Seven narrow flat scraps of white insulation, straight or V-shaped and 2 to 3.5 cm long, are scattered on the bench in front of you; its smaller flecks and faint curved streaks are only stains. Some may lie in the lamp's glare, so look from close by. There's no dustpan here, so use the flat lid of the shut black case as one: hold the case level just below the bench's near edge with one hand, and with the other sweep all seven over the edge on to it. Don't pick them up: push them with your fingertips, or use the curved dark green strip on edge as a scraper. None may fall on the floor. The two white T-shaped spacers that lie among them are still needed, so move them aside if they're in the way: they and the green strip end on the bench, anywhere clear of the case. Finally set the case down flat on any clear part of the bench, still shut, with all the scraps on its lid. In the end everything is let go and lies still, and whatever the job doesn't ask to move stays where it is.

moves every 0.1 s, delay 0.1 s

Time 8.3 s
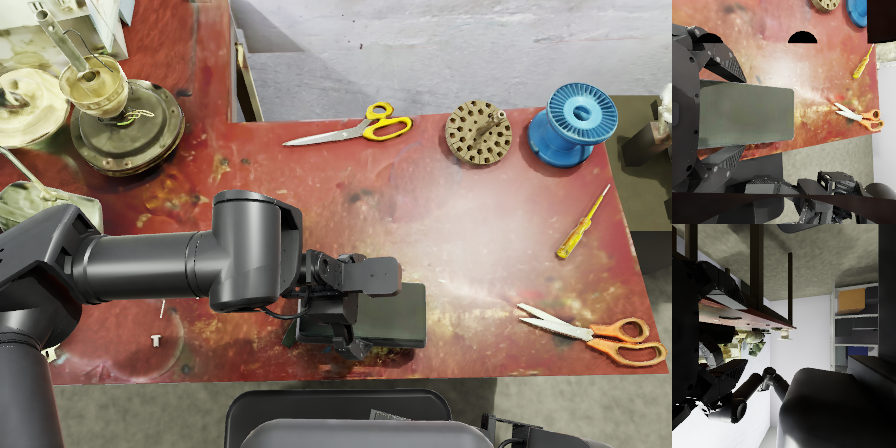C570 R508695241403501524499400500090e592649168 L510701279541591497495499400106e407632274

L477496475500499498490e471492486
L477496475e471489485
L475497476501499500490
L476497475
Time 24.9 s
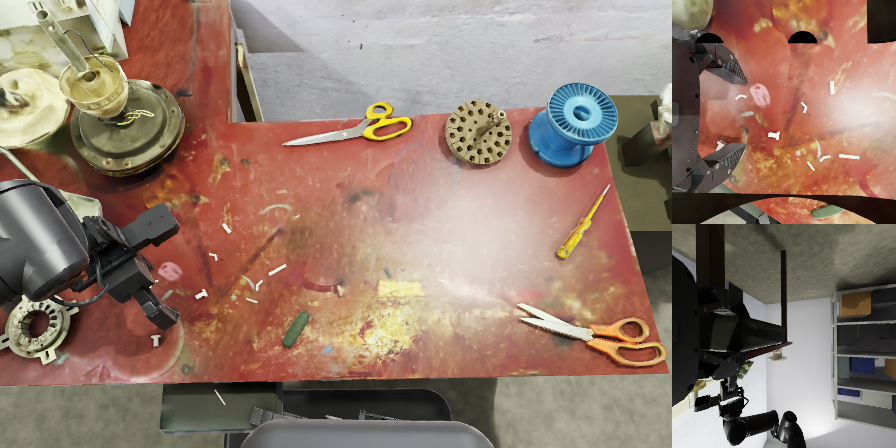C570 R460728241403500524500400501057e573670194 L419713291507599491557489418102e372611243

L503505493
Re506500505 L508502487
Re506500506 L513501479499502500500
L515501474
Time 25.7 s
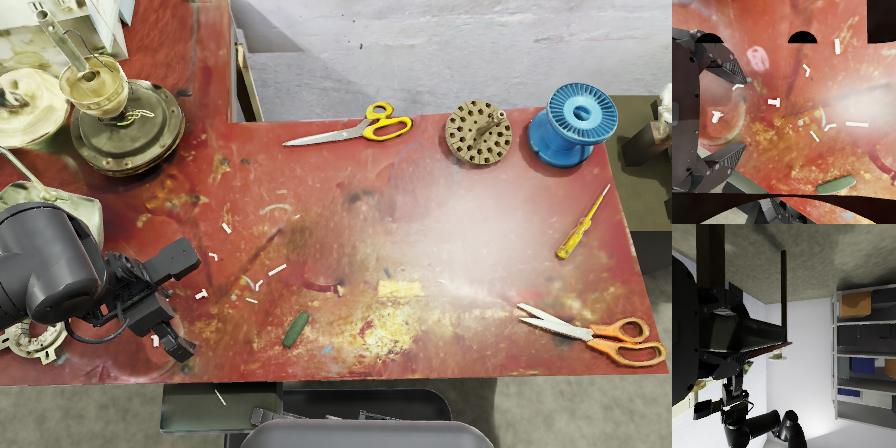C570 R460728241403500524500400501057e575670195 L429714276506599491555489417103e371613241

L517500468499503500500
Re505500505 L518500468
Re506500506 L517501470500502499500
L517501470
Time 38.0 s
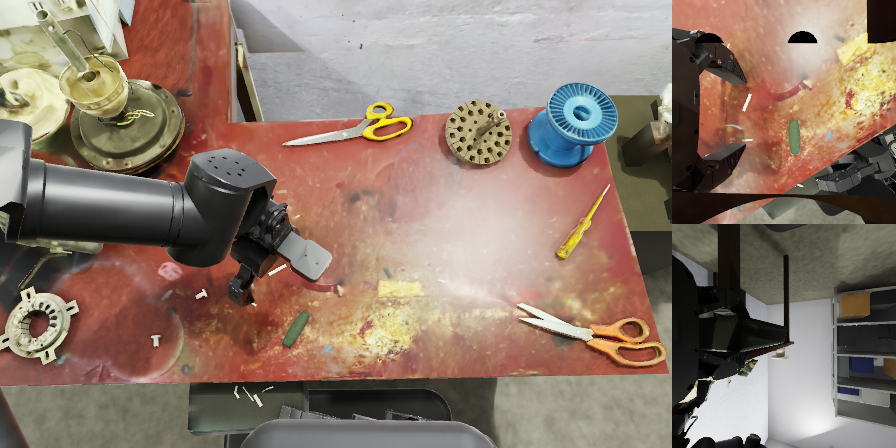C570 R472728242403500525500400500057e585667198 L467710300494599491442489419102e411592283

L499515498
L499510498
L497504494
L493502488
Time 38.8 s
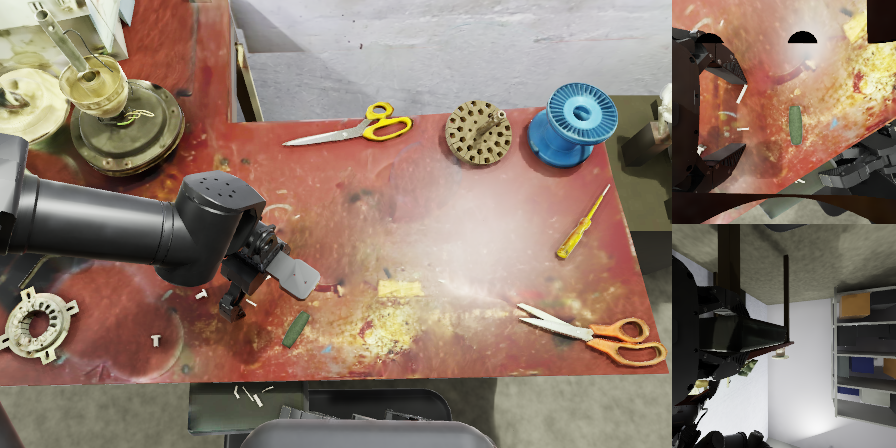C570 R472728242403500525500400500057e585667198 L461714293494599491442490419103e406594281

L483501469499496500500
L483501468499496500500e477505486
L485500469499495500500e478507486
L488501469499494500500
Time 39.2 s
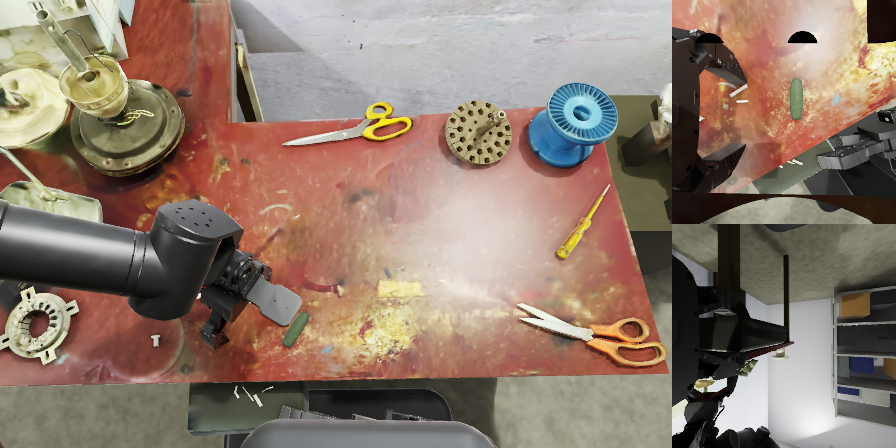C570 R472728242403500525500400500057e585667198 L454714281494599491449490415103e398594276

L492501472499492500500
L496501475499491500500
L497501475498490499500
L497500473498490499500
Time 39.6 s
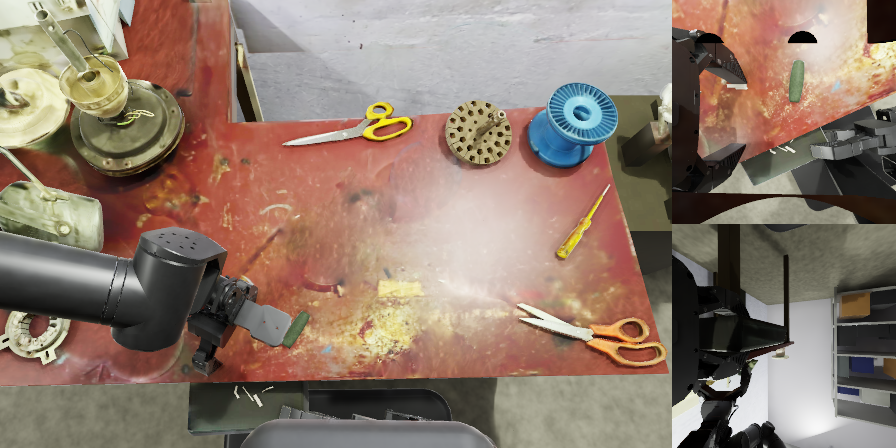C570 R472728242403500525500400500057e585667198 L451715273495599491459490410103e393597272

L497500470499490500500
L498500468499490500500
L498501467499491499500
L498501467499493499500
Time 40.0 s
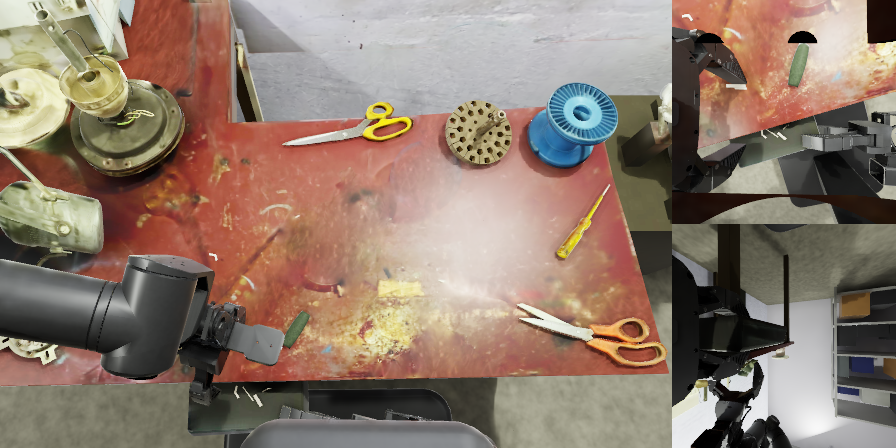C570 R472728242403500525500400500057e585667198 L449715263497599490473490404103e388603268

L498500470498495500500
L498500473498496500500
L500500500500500500500
L500500500500500500500
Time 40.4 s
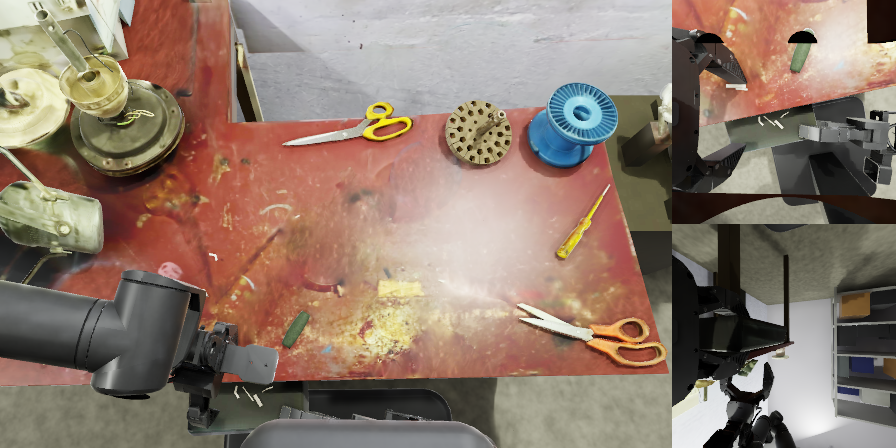C570 R472728242403500525500400500057e585667198 L449714254498599488478488403103e385607264

L498501509503497501500
L500500504
L502500506
L502490510
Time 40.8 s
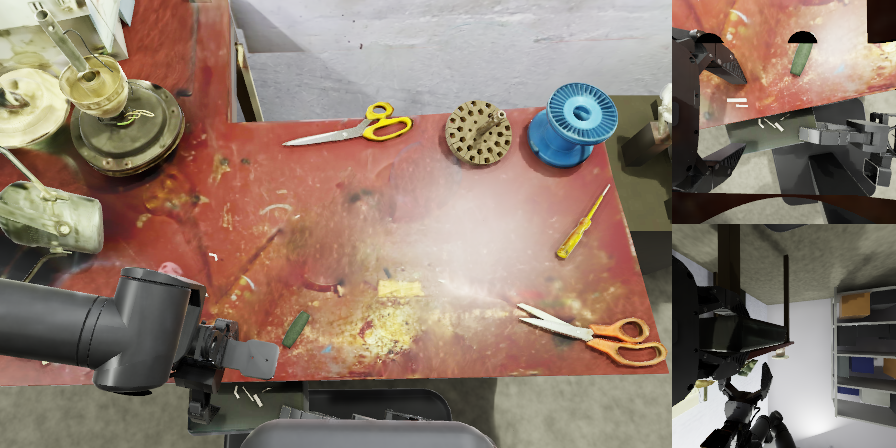C570 R472728242403500525500400500057e585667198 L448715258498600491480491402103e385606265

L503480514
L503485514
L502495506
hold
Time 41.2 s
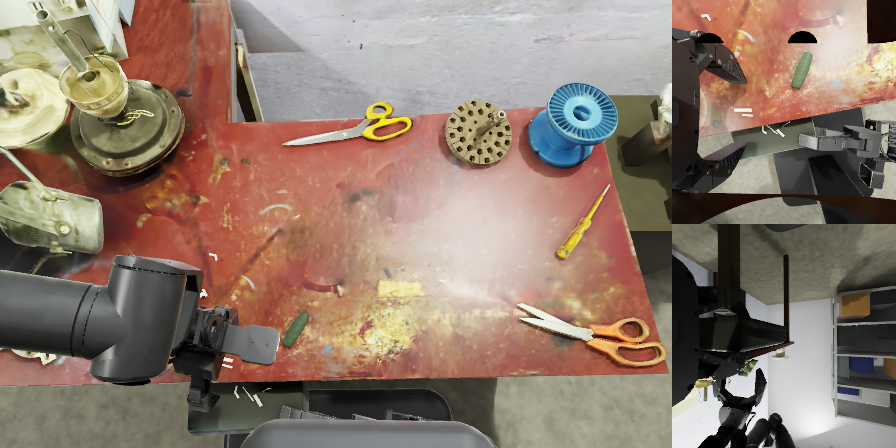C570 R472728242403500525500400500057e585667198 L449710262498600491481491402102e384604265

hold
L500503492499497500500
L499506485499493499500
L499509481498491499500
L499509481498491499500
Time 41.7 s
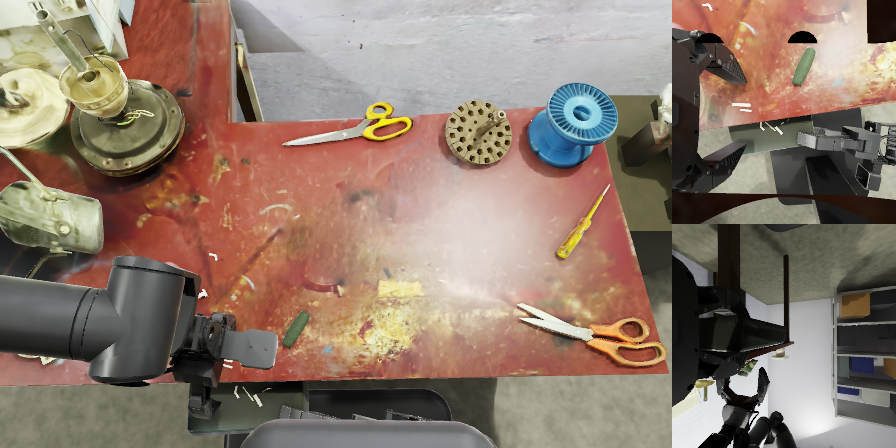C570 R472728242403500525500400500057e585667198 L449711258499600490487490401102e384606263

L500508490499495500500
L499507496e502497503
L500504500e503493504
L498501501
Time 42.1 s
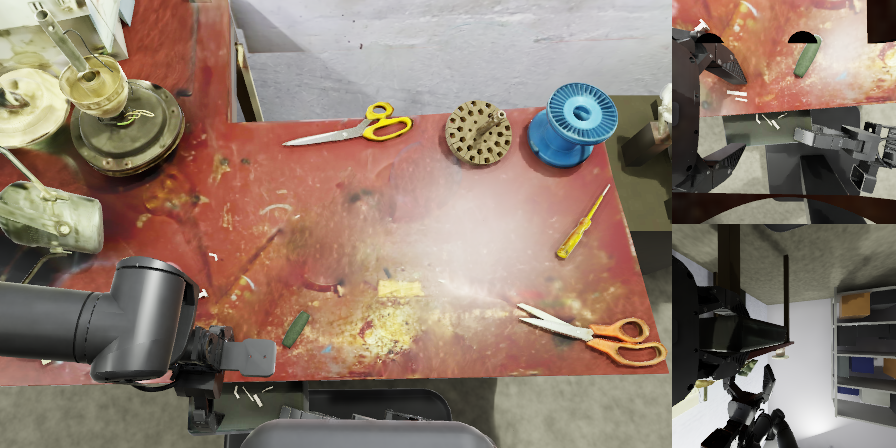C570 R472728242403500525500400500057e585667198 L449714254500599489493489401102e383610262

L499500495
L499500488
L499500483
L499500483
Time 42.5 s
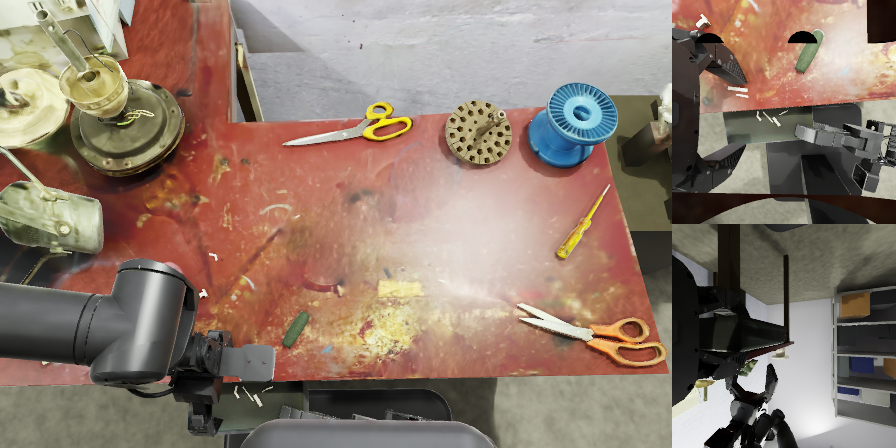C570 R472728242403500525500400500057e585667198 L448714252499599489493489401102e383609262

L499500482
L499500482e500497500
L499500482e500495501
L498500483
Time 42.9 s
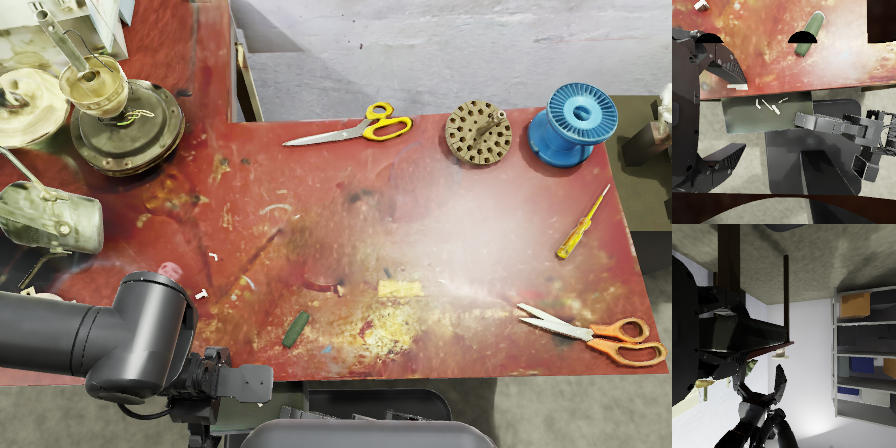C570 R472728242403500525500400500057e585667198 L448714245500599489493489401102e382611261

L499500483
L499500482
L499491487
L499482494e498485500
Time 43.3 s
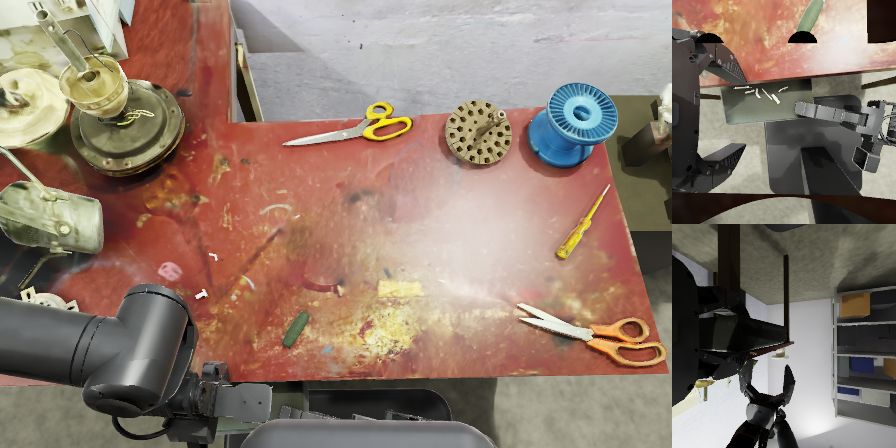C570 R472728242403500525500400500057e585667198 L448714239499599489493489401102e382610261

L500485517501497499500e496479498
L499491532501495499500
L497494537501494500500
L498495537501493500500
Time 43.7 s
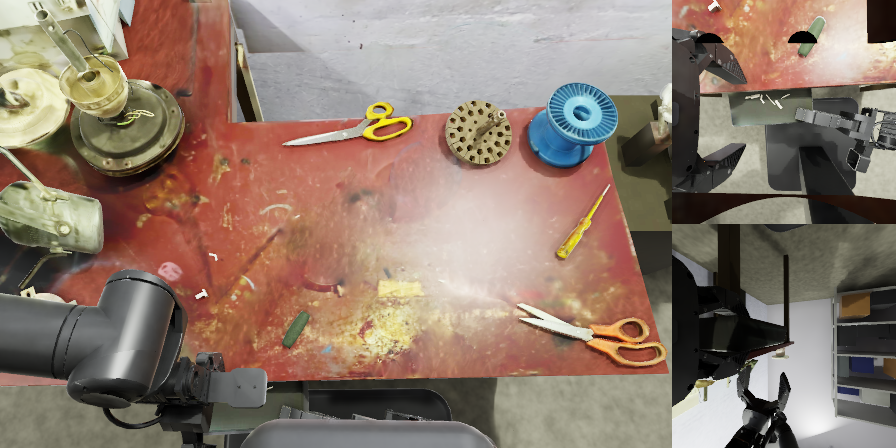C570 R472728242403500525500400500057e585667198 L447708246500599487498487401102e381604260

L499497539502493500500
L499499539502493500500
L499500538501494500500
L498501538501494500500
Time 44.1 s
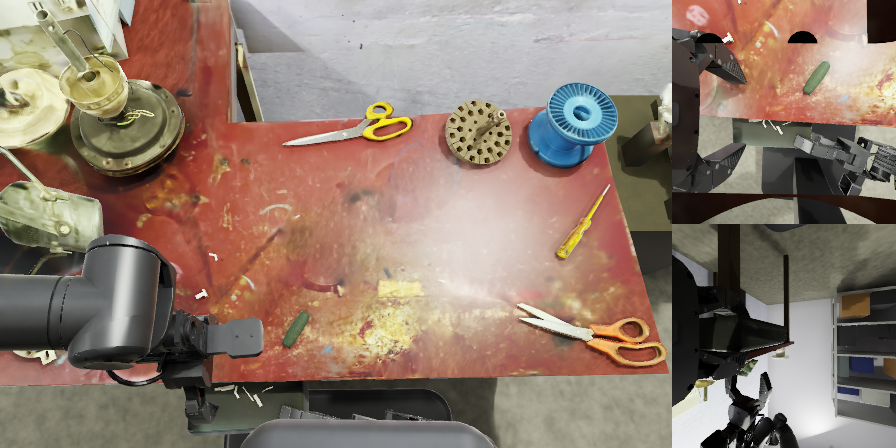C570 R472728242403500525500400500057e585667198 L446708259502599488506488401102e380602260

L498501538501493500500
L498501537500493500500
L499501538501494500500
L498501538501494500500
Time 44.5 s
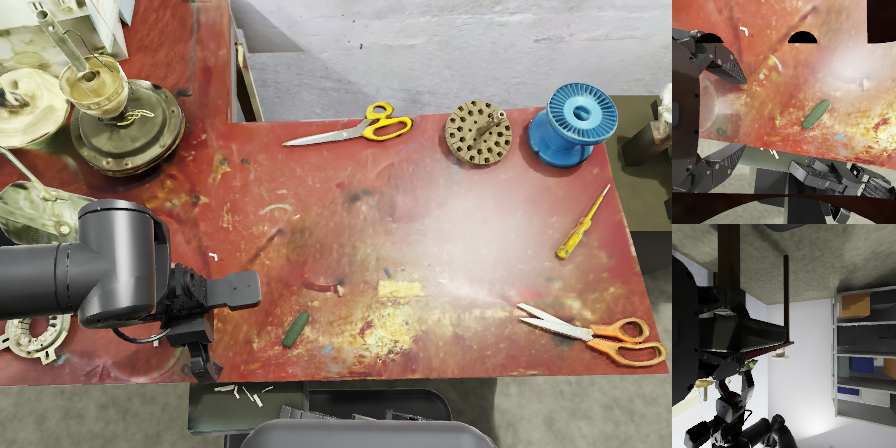C570 R472728242403500525500400500057e585667198 L445709275503599488516488402102e383600262

L498501537501494500500
L498501538501493500500
L499500522500496500500
L499501519500497500500
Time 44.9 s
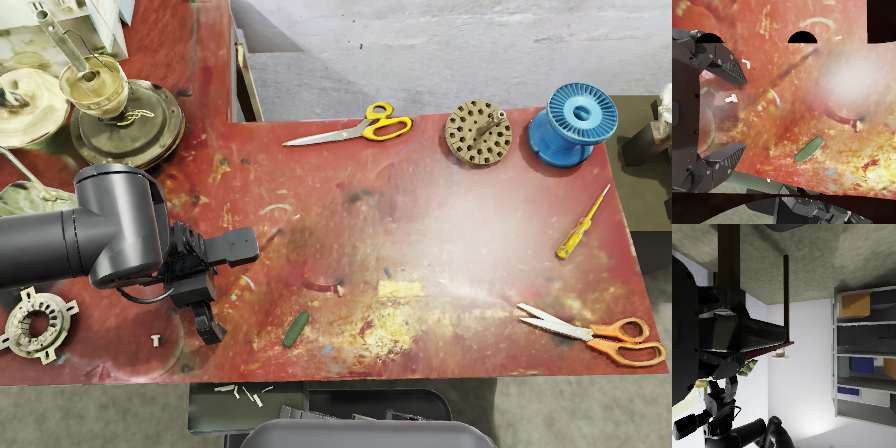C570 R472728242403500525500400500057e585667198 L445709288504599489523488403102e385599265

L500502521500496500500
L499502523501496500500
L500501512
L499501509500498500500
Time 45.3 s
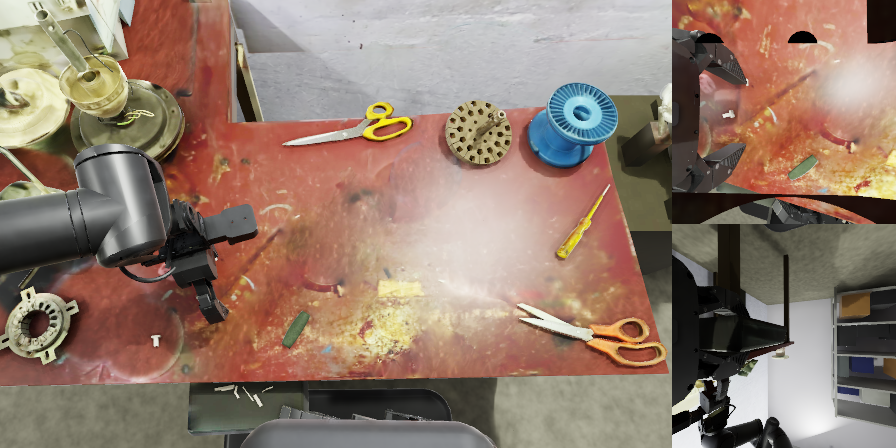C570 R472728242403500525500400500057e585667198 L445709295504599490528489405102e387599268

L500501510
L500500511500498500500
L500501509
L500501507500498500500e501506502
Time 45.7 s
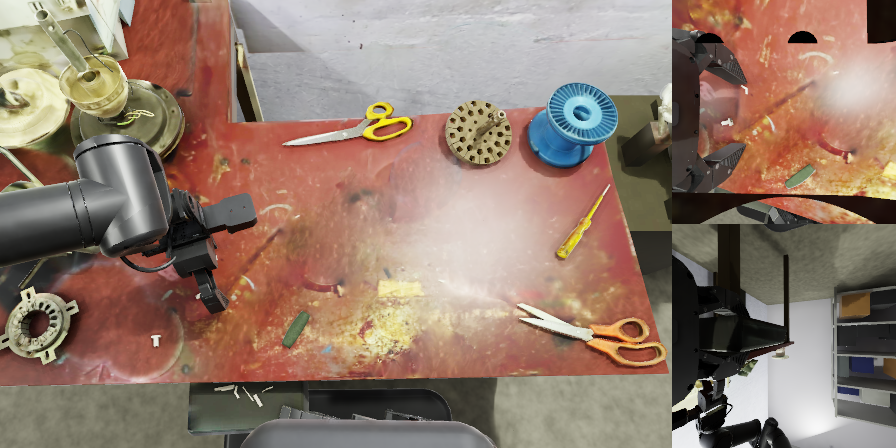C570 R472728242403500525500400500057e585667198 L444709300504599490530489405102e389599269

L500501507e501506501
L500501507
L500501507500498500500
L501501504
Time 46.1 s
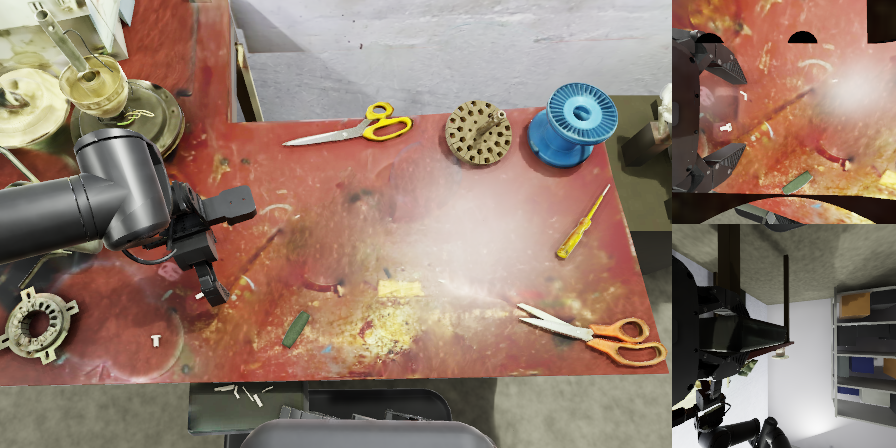C570 R472728242403500525500400500057e585667198 L444709302504599490532489406102e389600270

hold
hold
hold
L500507500
L500514501
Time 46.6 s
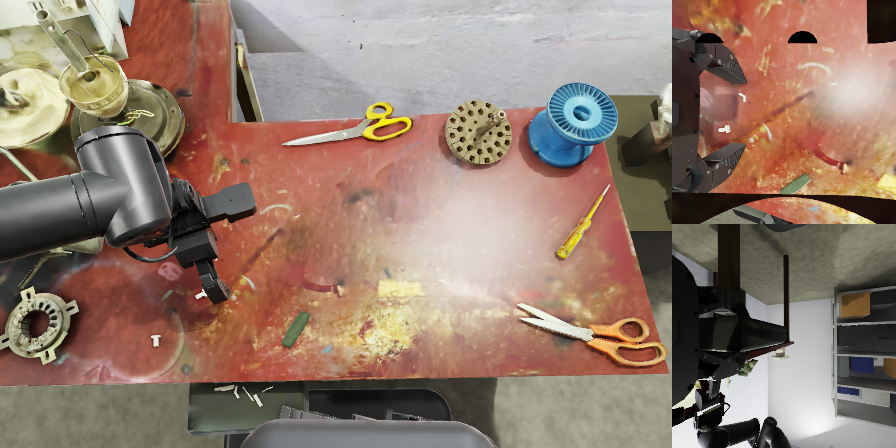C570 R472728242403500525500400500057e585667198 L444710303504599490533489406102e390601270

L499513500
L498510498
L501505493
L504502487
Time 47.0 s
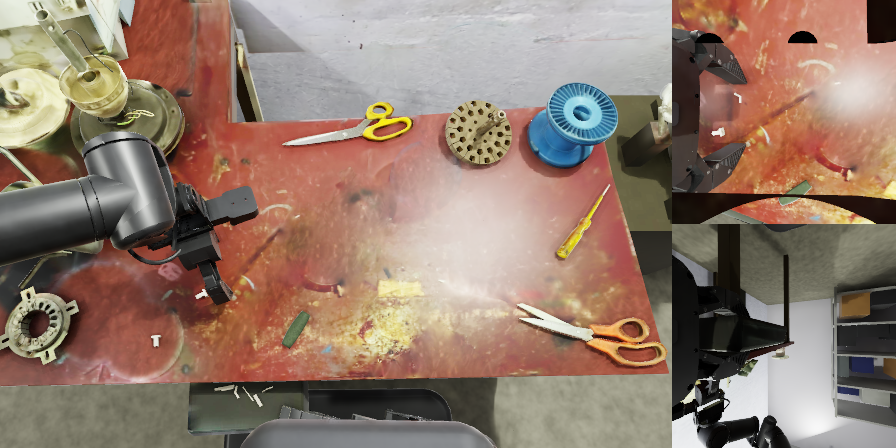C570 R472728242403500525500400500057e585667198 L444714303504599490533489406102e390603270

L508501478
L509500474
L510500472
L510500471
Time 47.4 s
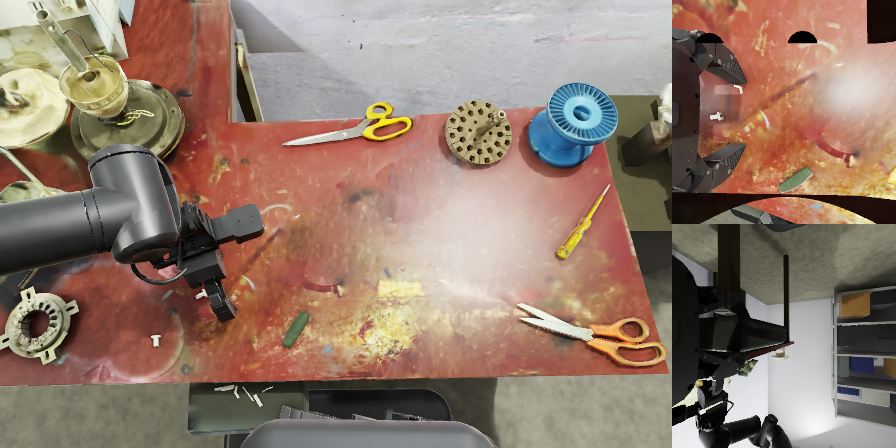C570 R472728242403500525500400500057e585667198 L447714294504599490533490406103e389604269

L510500471
L510500471
L510500471
L510500471
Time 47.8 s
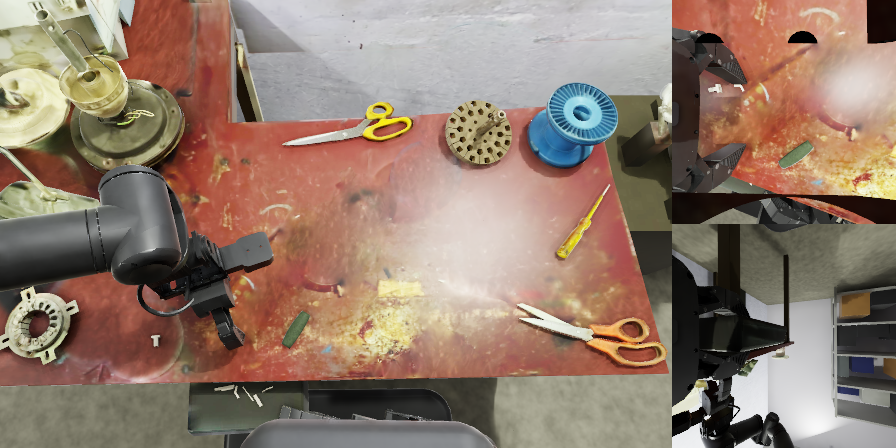C570 R472728242403500525500400500057e585667198 L451714283504599490533489406102e387606268

L510501471
L510500471
L510500470
L510500471
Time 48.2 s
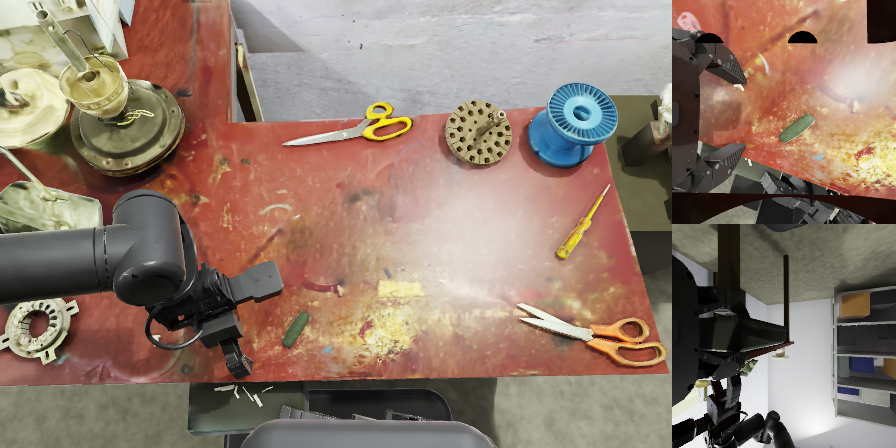C570 R472728242403500525500400500057e585667198 L455714272504599490533490406103e387609267

L510501471
L510501470
L509501470
L509501470e502513499
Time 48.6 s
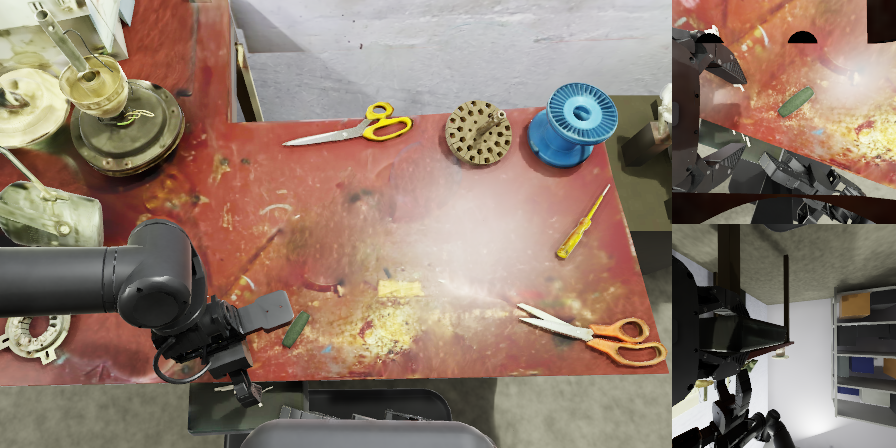C570 R472728242403500525500400500057e585667198 L459714261504599491533490406102e388611267

L508501473e502513499
L509500476
L507500479
L505500480
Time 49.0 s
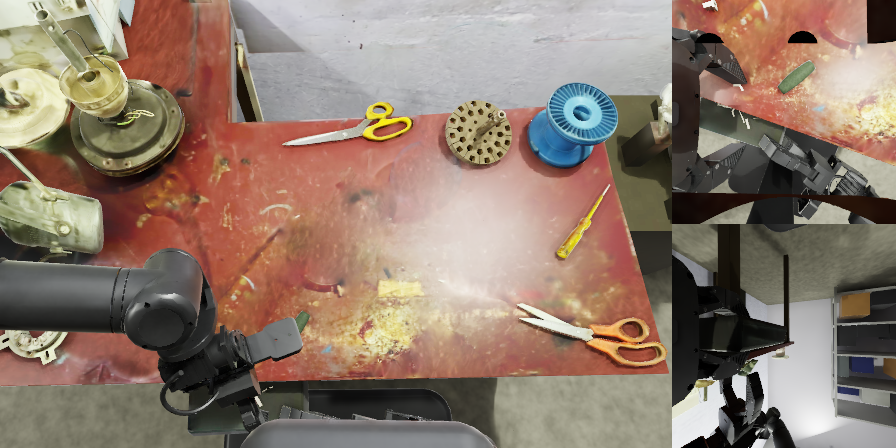C570 R472728242403500525500400500057e585667198 L463714251504599491533490406103e388615267

L505500481
L506500481
L506501481
L505500481
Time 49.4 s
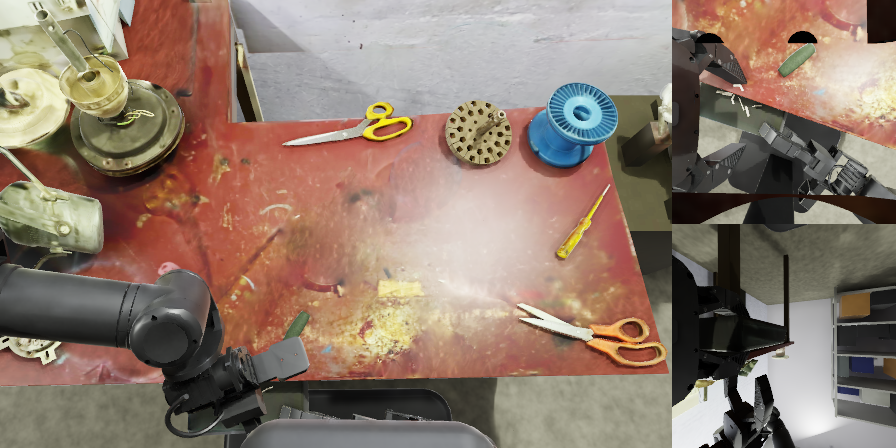C570 R472728242403500525500400500057e585667198 L465715246504599491533490406102e390617268

L505500481
L505500481
L503483489499501500506
L501465497499501500506
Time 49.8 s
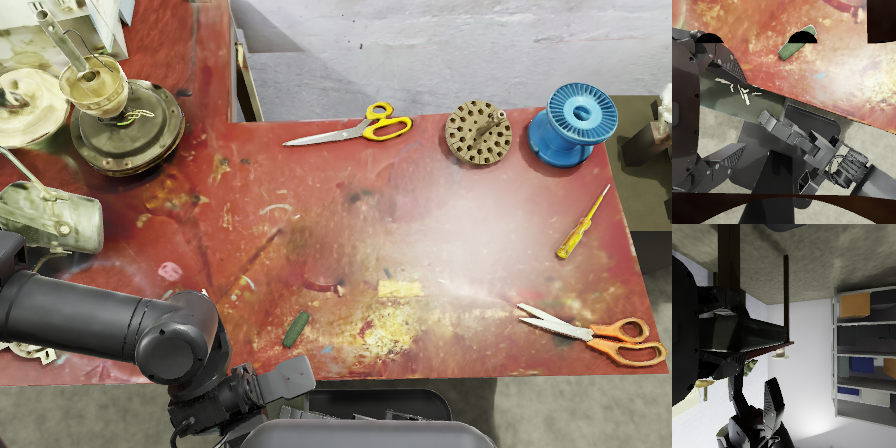C570 R472728242403500525500400500057e585667198 L467713239504599489533489406103e391618269

L501458511501500499505e494478500
L501458514e494477499
L502475511
L502492507
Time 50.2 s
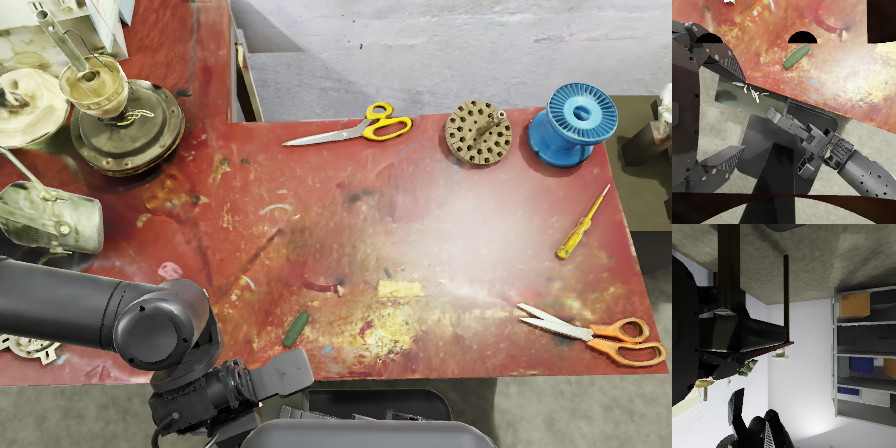C570 R472728242403500525500400500057e585667198 L467697241504599489533488406108e389611269

hold
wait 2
R507501488
R513502475500501500490
R517503467
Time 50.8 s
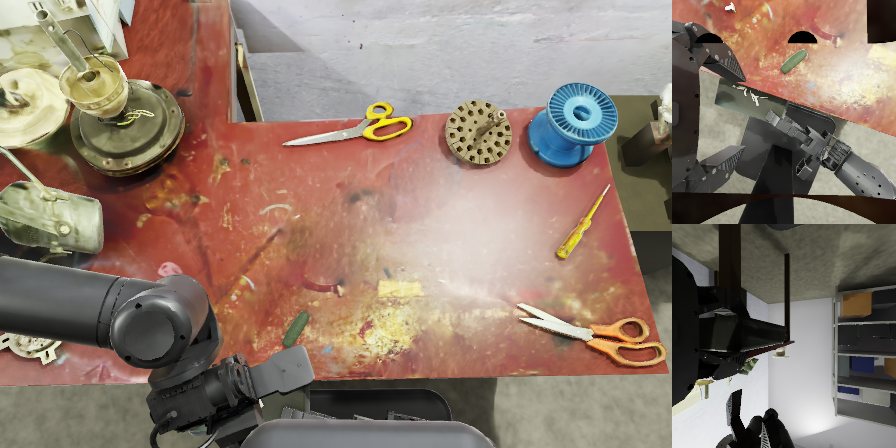C570 R474727240403499526500400499057e586666196 L467697241504599489533488406108e389610269

R518503465498501499490
R523492477 L509498502501502498500
R527483487 L519496505502503497500
R524485495 L520496505502502497500
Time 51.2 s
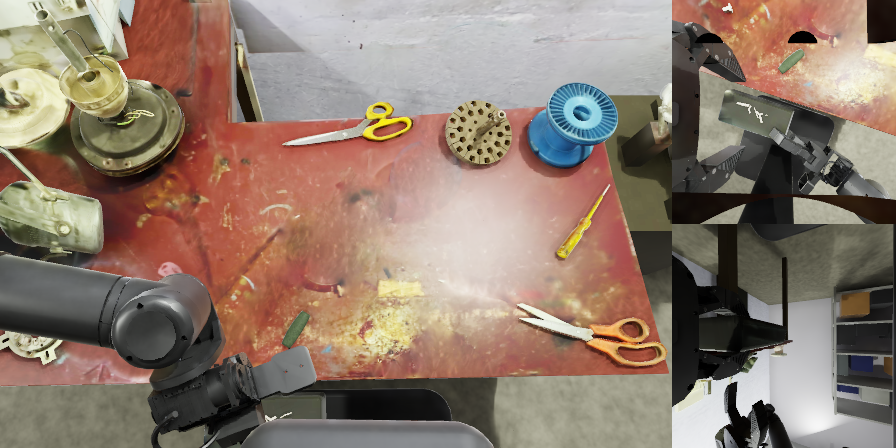C570 R483724231404500528500400500057e594660190 L470696242506599490530489405108e391610271

R524485496 L518496505502502496500
R526482494 L520496506502503496500
R526483496 L520496505501503496500
R526483496 L521496505501502496500
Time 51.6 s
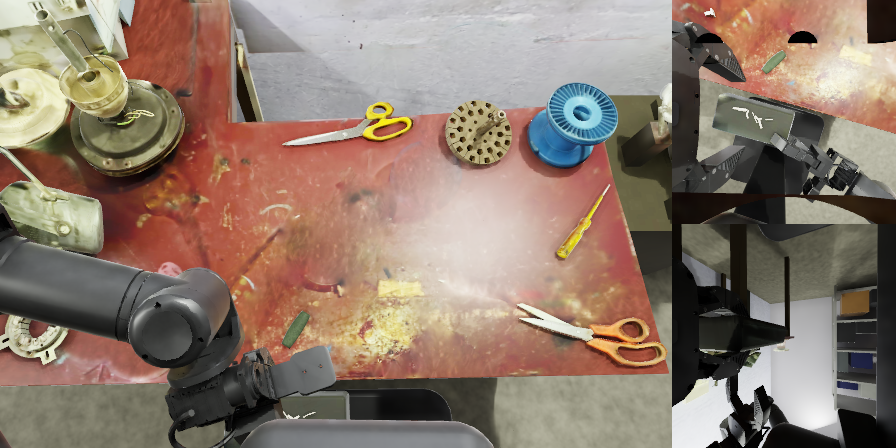C570 R492717231404500528500400500057e603654189 L477695244511599492526490404108e396609274

R528481496 L522496506502502496500
R527482495 L520496505502502496500
R526481495 L520496504501503496500
R527480496 L522496505501503496500
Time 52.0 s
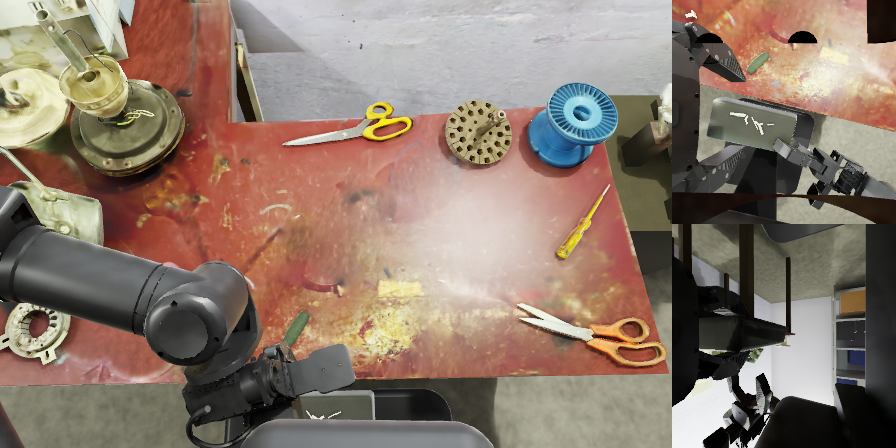C570 R503709231404500528500400500057e613645190 L485693246516599494522491403108e400609278

R526482496 L520496505502502496500e512507506
R527483498 L522498505502502496500e513509506
R529482499 L525500505502503495500
R522488499 L519500504501503496500
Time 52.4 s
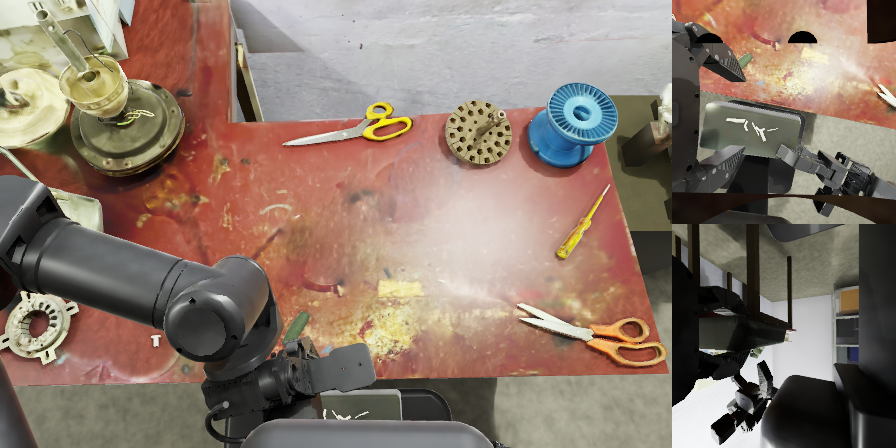C570 R515700232404500528501400500057e622634194 L495691249522597497517493402108e406611281

R520496505 L520500504501503496500
R522499513 L527501507502503495500
R526503521 L530500506502504495500
R525504522 L530500506502504495500
